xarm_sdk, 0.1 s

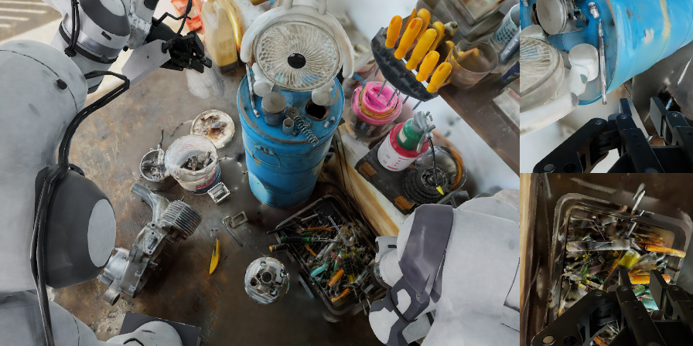R 301 -300 236, -1 -2 -100, -81 58 0, 25. L 668 254 629, 22 -61 -76, -15 75 -64, 25. Camera 162 1 1286, 36 9 -93, 20 -98 -1
right.set_servo_cartesian([301.3, -299.9, 236.4, -179.8, -1.1, -125.6])
right.set_gripper_position(238)
left.set_servo_cartesian([668.1, 254.3, 629.3, -139.8, 4.5, -165.2])
left.set_gripper_position(239)

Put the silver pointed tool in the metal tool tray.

right.set_servo_cartesian([296.2, -293.2, 248.8, -180.0, 0.1, -124.9])
right.set_gripper_position(233)
left.set_servo_cartesian([726.4, 230.1, 596.4, -124.7, 3.6, -169.7])
left.set_gripper_position(241)
